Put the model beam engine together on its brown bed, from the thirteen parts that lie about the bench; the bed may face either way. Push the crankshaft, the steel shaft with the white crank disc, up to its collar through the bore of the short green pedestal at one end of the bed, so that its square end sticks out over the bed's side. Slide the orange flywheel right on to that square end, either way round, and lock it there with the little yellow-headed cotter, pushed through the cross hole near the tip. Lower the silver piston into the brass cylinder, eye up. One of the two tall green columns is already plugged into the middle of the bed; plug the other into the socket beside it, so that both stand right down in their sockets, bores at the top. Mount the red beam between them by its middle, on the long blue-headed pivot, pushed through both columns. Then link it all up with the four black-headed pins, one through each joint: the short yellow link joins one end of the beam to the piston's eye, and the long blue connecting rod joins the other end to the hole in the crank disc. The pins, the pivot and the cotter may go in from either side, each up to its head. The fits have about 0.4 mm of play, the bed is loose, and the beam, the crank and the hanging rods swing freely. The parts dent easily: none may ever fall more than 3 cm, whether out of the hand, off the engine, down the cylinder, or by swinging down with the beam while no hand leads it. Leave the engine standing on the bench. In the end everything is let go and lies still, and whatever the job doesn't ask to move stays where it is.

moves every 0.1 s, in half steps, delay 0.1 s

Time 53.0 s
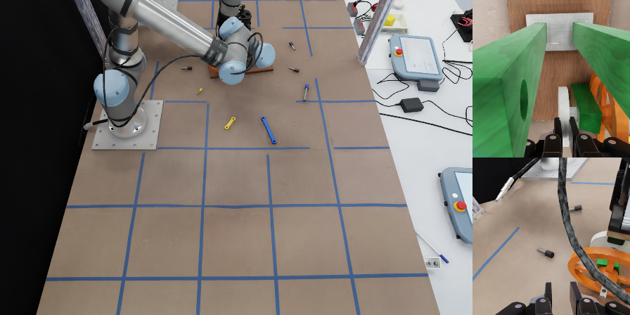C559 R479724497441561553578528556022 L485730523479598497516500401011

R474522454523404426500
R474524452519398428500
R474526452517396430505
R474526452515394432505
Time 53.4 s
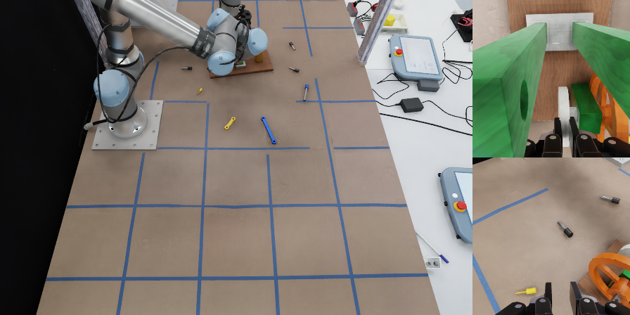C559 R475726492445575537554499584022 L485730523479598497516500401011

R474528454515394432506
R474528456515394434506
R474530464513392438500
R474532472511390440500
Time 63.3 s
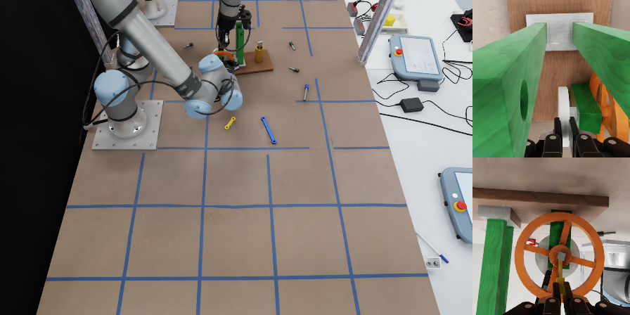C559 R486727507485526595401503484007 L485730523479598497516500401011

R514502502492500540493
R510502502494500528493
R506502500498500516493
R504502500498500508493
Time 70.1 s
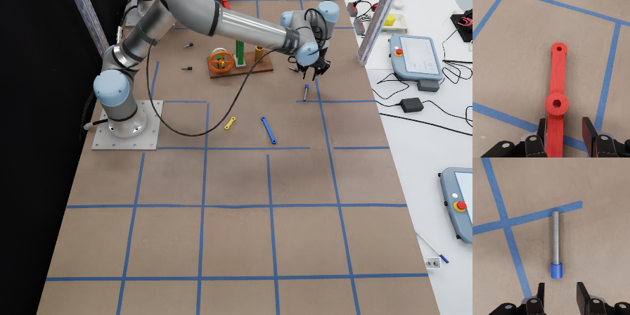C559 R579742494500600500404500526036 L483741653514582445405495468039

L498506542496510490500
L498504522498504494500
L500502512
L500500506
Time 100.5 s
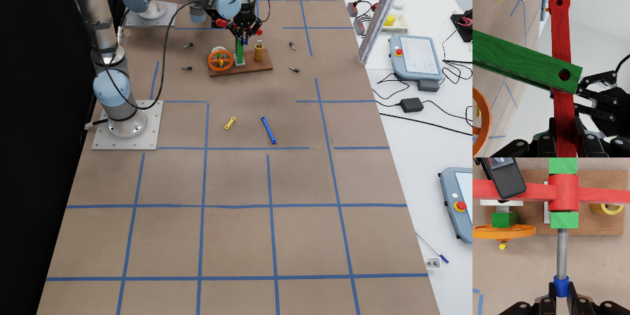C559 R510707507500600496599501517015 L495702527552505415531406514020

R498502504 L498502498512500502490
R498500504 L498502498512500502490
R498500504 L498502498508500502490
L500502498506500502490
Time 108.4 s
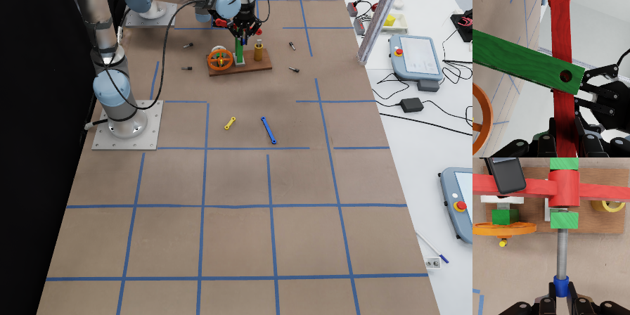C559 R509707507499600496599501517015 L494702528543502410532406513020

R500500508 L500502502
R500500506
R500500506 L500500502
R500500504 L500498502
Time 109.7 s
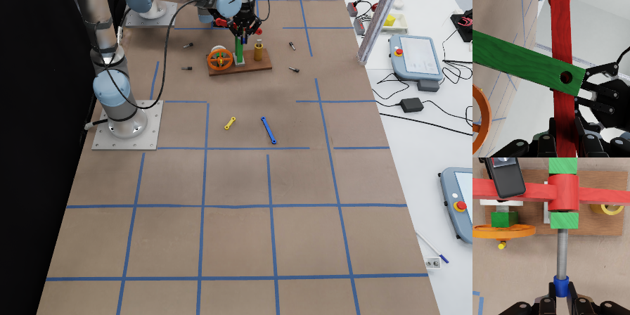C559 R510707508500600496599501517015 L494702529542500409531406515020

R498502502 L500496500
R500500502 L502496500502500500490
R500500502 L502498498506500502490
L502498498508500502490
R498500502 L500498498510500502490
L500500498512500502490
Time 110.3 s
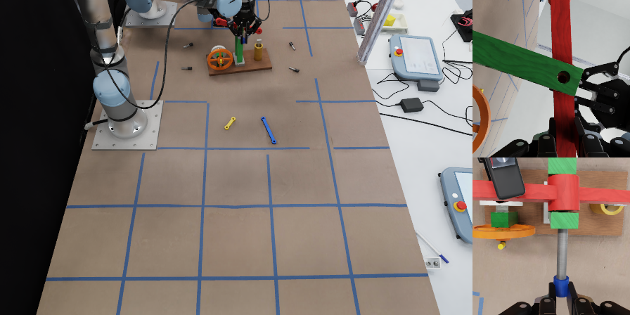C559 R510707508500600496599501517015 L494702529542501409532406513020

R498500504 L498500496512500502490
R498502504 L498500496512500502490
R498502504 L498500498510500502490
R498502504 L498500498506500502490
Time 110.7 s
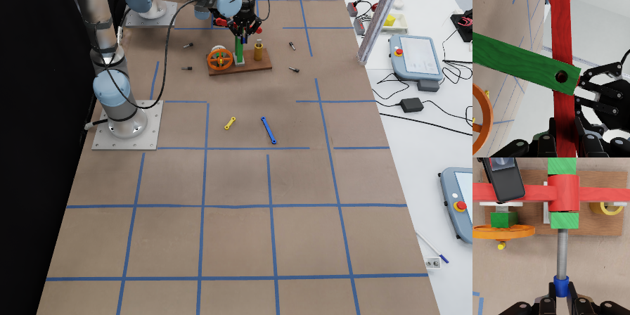C559 R510707508500600496599501517015 L494702529542506410532406509020

R498502502
hold
hold
hold
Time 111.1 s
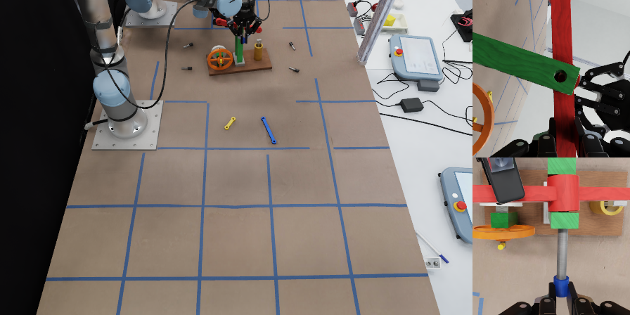C559 R510707509500600496599501517015 L494702529542508410533406507020

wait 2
R498500498
R498500494
R500500492
R500500488
R500500488
R500500490
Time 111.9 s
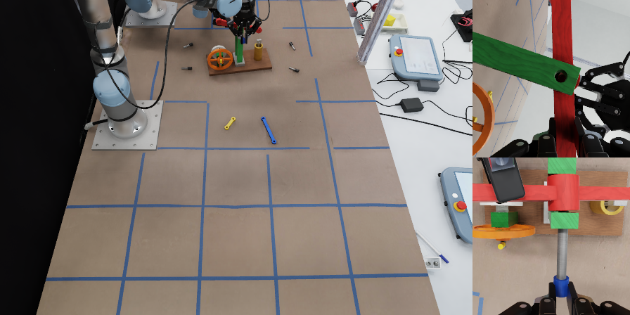C559 R510707508499600496599501517015 L494702528542508410533406507020

R498500492
R498500494
R498500496
hold
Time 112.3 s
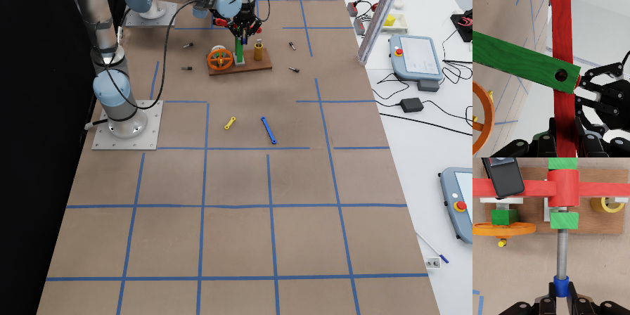C559 R510707507499600496599501517015 L494702528542508410533406507020

hold
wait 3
R500500504 L500502502494502498490
R500500504 L498504502488504498490
R500500506 L498508504482506496490
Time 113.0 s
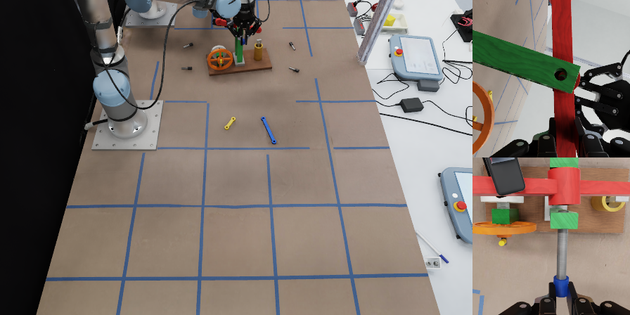C559 R509707507499600496599501517015 L494702528542507410533406507020

R500500506 L498510506480508496490
R500500508 L498508504484506498490
R500500508 L498508504488504498490
R500500508 L500506502494502500490
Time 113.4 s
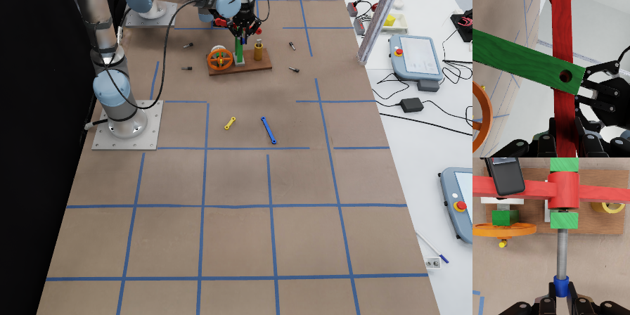C559 R509707508499600496599501517015 L494702529540500408532406514020

R500500506 L500504502
R500500506 L502502502
R500500504 L502500502
R500500504 L502498500
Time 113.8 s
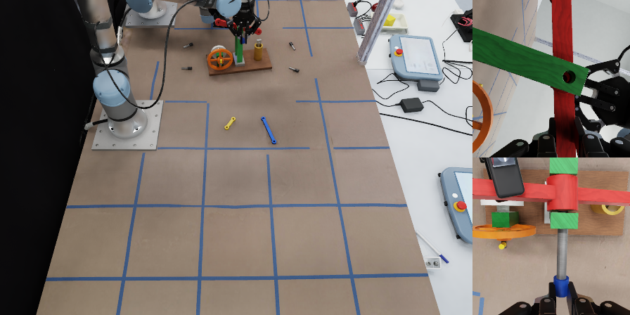C559 R509707508499600496599501517015 L494703529539498408531406515020

hold
L500496500
R500500504 L498496500
R500500504 L498494500
R500500504 L498494500
R498502504 L500494500
L502494500
L502494500
L502494500
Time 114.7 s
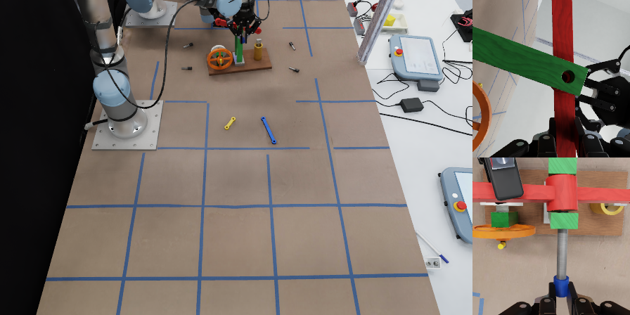C559 R509707509500600496599501517015 L494702529539498408532407515020

L500496500
R500502504 L498496500
L498496498504500500490
L498498498508500500490
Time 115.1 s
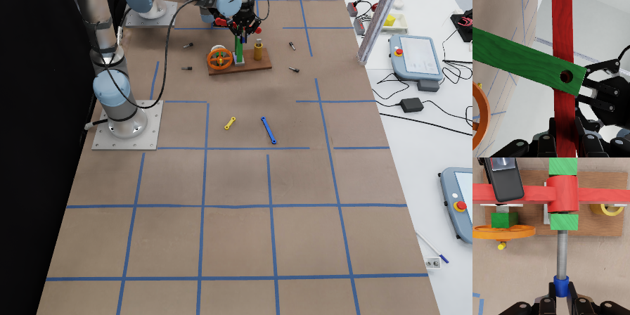C559 R509707509500600496599501517015 L494702529539498408532407515020

L500498498510500500490
R500500502 L500500498512500502490
L500500498512500502490
R498500502 L500500498512500502490
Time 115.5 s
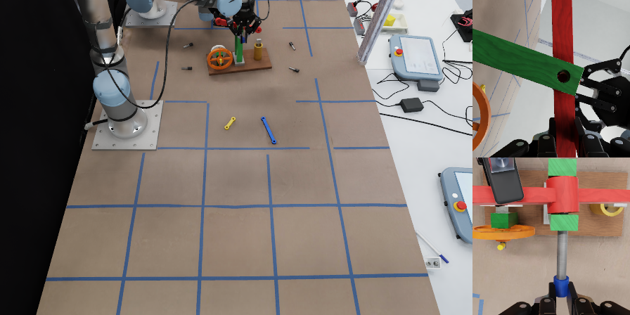C559 R509707509500600496599501517015 L494702529539502408532406512020

L498500498510500502490
L498502498506500500490
hold
hold
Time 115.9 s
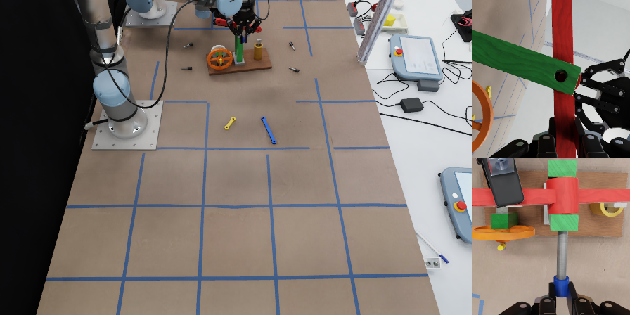C559 R509707510500600496599501517015 L494701529539506408533406508020

hold
hold
hold
hold
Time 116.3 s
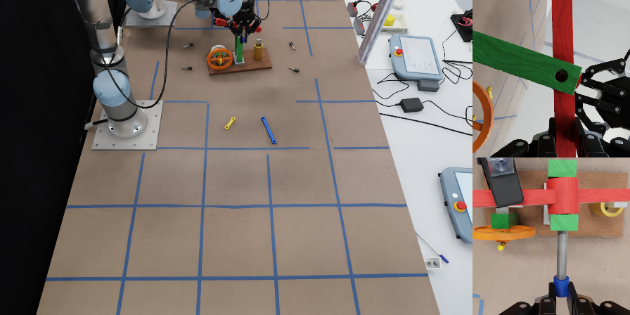C559 R509707510499600496599501517015 L494702529539506408533406508020

hold
L500500500500504500490
L500500502498506500490
L500500502498510500490
L502500504498512500490
L502500502498510500490
L502500502498506500490
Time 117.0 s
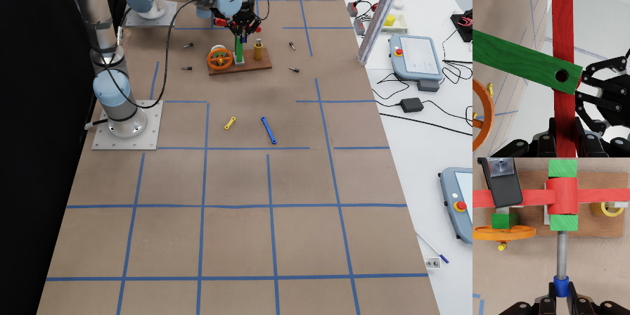C559 R509707510499600496599501517015 L493702529536506407533406507020

R498500500 L500500500
hold
L500500498
R496500500
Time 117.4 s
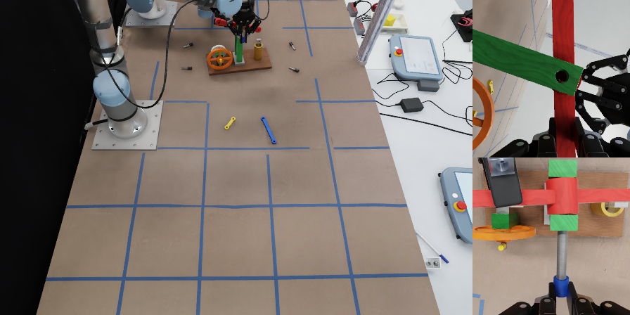C559 R509707510499600496599501517015 L493702529534505406533406507020

R496500500 L500500496
R496500500 L500500496
R496500500
hold
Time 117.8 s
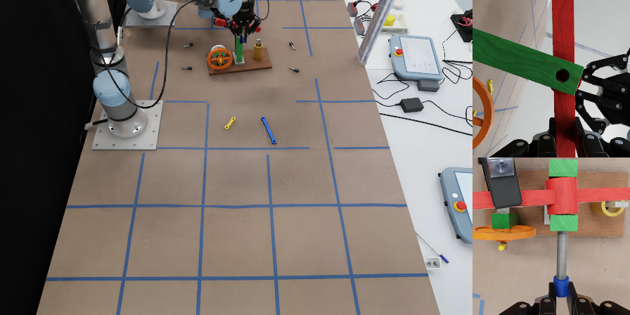C559 R509707510499600496599501517015 L493702528534505406533406507020

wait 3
L502500500500502500490
R496500498 L500500500500504500490
L500500500500506500490
R496500498 L500500502498508500490
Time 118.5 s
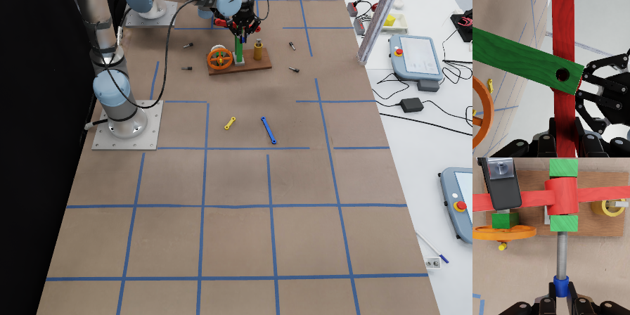C559 R509707510499600496599501517015 L493702528533505406533406507020

R498500496 L500500502498508500490
R498500496 L500500502498508500490
R498500496 L500500502498508500490
R498498494 L500500502498510500490
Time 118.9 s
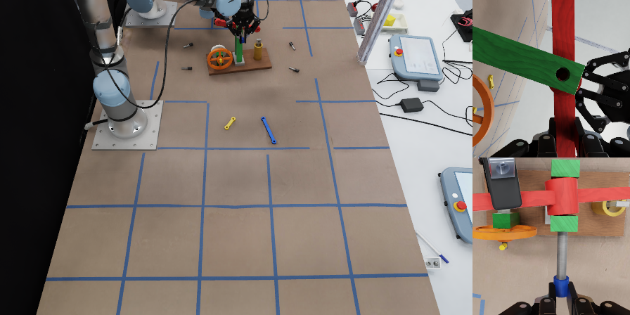C559 R509707509499600496599501517015 L493701528530504405534406506020

R498500496 L500502502498508500490
L502504502
R500502498 L502504502
L502504502
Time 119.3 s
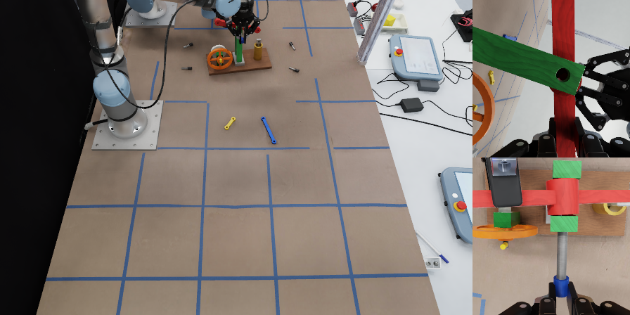C559 R508708509499600496599501517015 L493702528526503404534406506020

R500502500 L502504502
R500504500 L502504502
L502504502
L502502502
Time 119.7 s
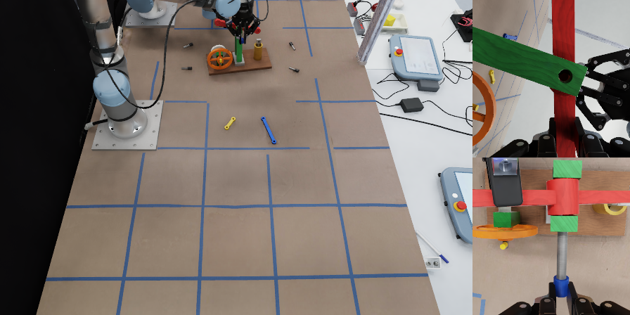C559 R508708509499600496599501517015 L493702528525503403534406506020

hold
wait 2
R500500500498500500490 L500500502496502498490
R498498500496502498490 L500500504492506498490
R498498502496500498490 L500500504494506498490
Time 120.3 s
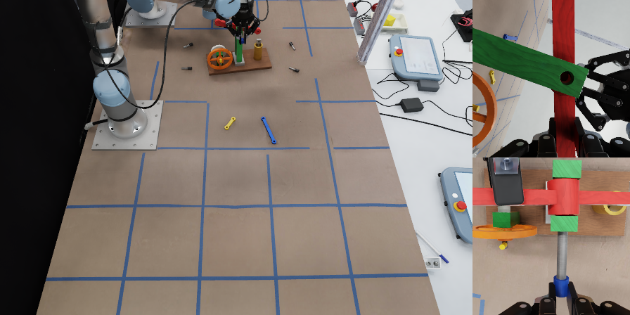C559 R508708509500600496599501517015 L493702528526503403534406506020

R500498504498498500490 L498500502494506498490
R500498504
R500500506
R498502508502500500490
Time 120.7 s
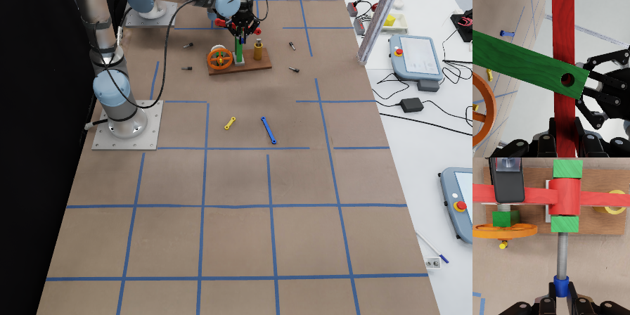C559 R508708509500600495599501517015 L493702529523500403533406508020

R498502508504502500490
R496500508502504500490
R496500508
R496498506498504500490
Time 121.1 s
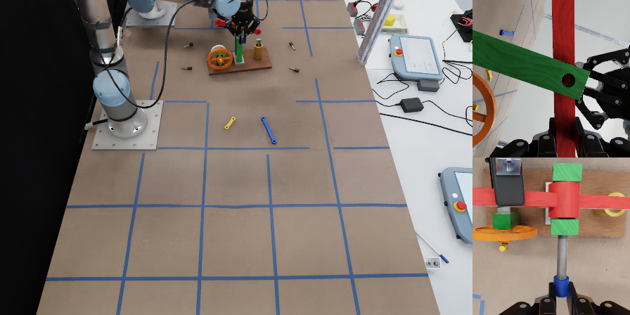C559 R508708510500600496599501516015 L493702529523500403533406508020

R496496508496502500490
R498496508494500500490
R500496508494498500490
R500498508498496500490
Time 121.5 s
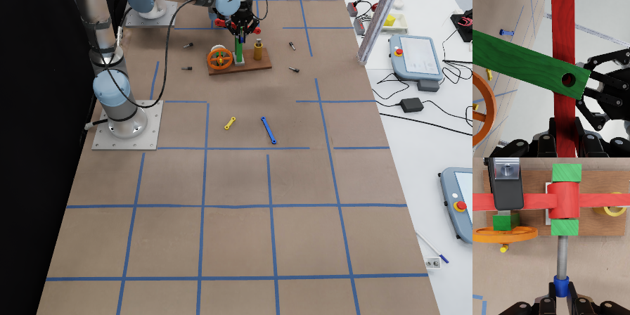C559 R508708510500600494599501515015 L493702529523500403533406508020

R500500500500500500490
hold
hold
hold
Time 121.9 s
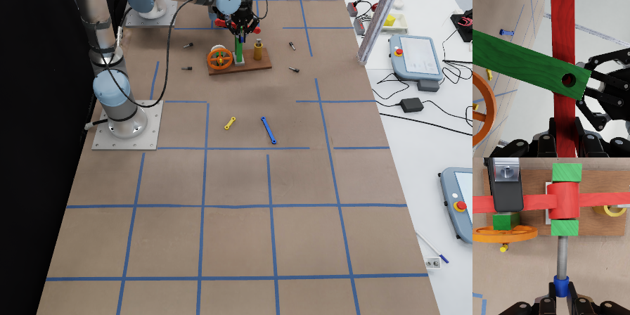C559 R508708510500600493599501516015 L493702529523500403533406508020

hold
hold
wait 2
L500500500500500500514
L500500502500500500506
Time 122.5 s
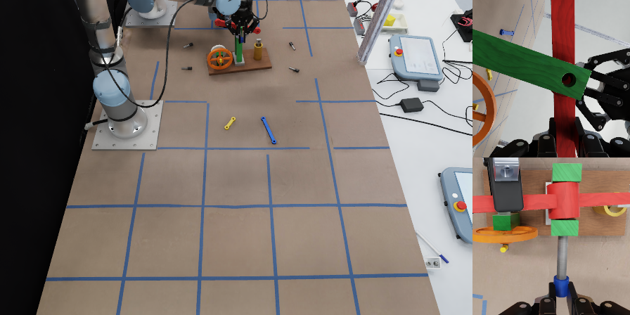C559 R508708510500600494599501515015 L493702528523500403533406508020

L500500502500500500506
L500500502500500500506
L500500502500500500506
hold
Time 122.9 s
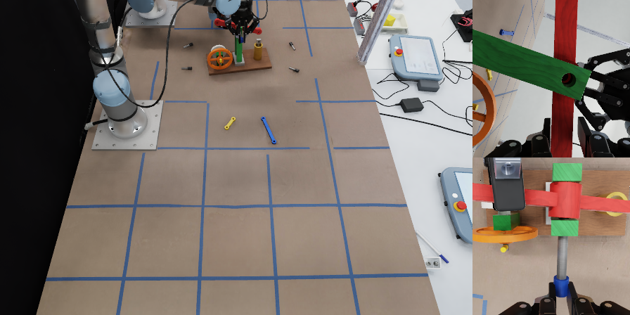C559 R508708510500600494599501515015 L493702529523500403533406508028

hold
hold
R502498502500498500490
R504498502
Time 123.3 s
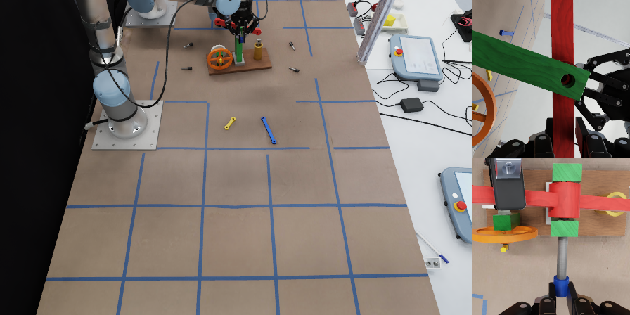C559 R508708510500600494599501515015 L493702529523500403533406508026

R504498504500496500490
R504500506
R504502506500494500490
R502502506
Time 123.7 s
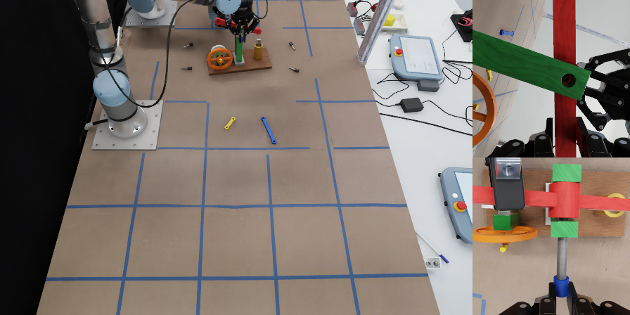C559 R508707511500600494599501516015 L493702529523500403533406508026

R500502506
R500502506502500500490
R498502506504502500490
R498504506
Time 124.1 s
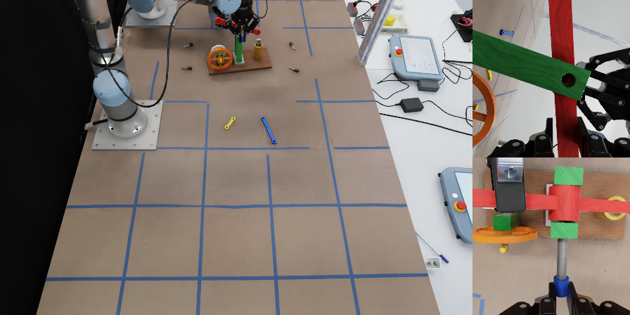C559 R508707511500600494598501518015 L493702529523500403533406508026

R498502506502504500490
R496502504500506500490
R496500506
R496500506496504500490
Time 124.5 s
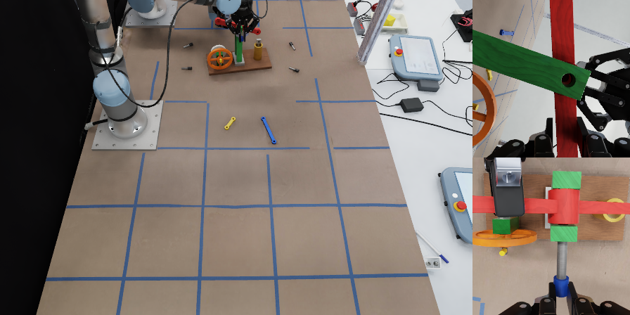C559 R508708512500600495599501517015 L493702529523500403533406508026

R498498506
R500498506496500500490
R502498506496498500490
R502498506
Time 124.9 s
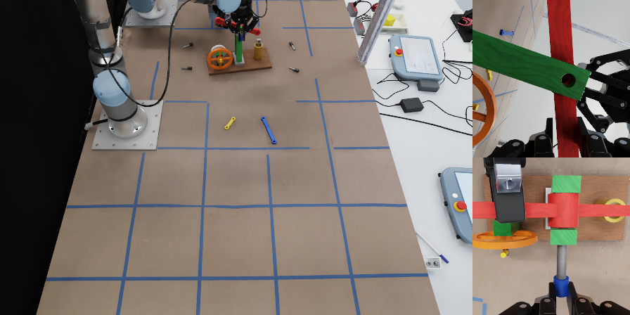C559 R507707513500600494599501516015 L493702529523500403533406508026

R502500506498496500490
R502502508
R502504508502496500490
R502504508
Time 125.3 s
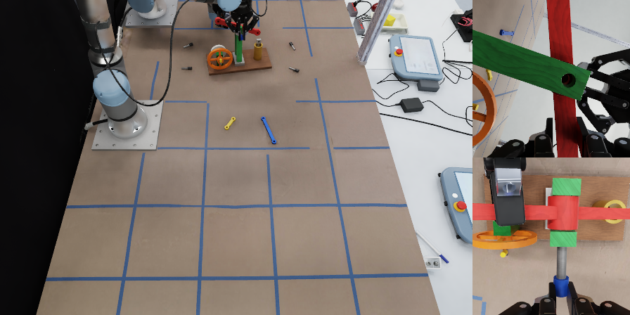C559 R508707513500600493599501517015 L493702529523500403533406508026

R500504508
R498504508504500502490
R496506508504502502490
R496506508
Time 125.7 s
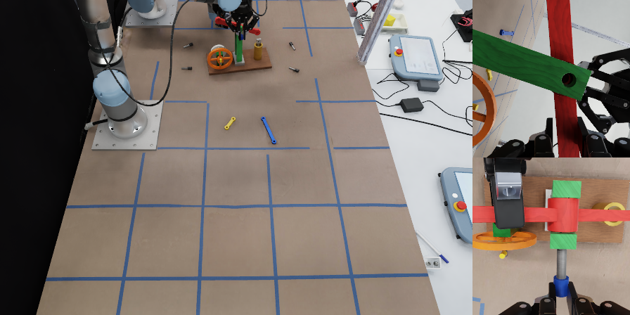C559 R508707514501600494598501518015 L493702529523500403533406508026

R496504506502504502490
R496502506
R496502506498504500490
R496500506
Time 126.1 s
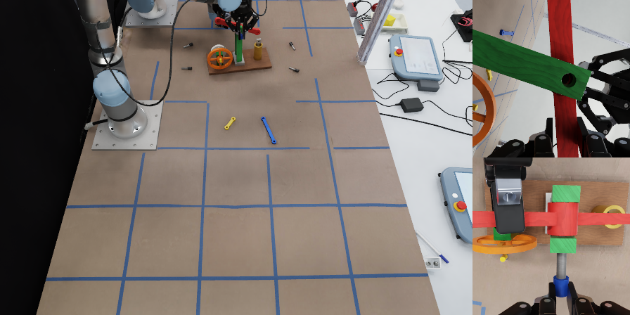C559 R507707515500600495599501517015 L493702529523500403533406508026

R498502504
R502502502498498500490
hold
hold
